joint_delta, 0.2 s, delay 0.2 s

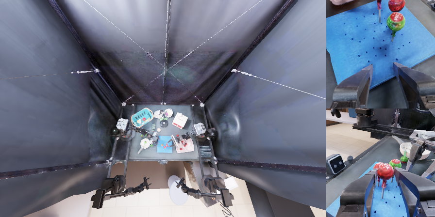R joints 14 23 54 -10 -76 -3, -154 -39 88, -42 91 -4, 90 42 9, 24. L joints -6 11 52 33 -31 -17, -108 62 32, -37 -73 -58, -89 45 -1, 32. Camera -252 44 1246, 44 -3 -90, 0 -100 3

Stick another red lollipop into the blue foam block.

R505528495506486492483 L497502500503503500499
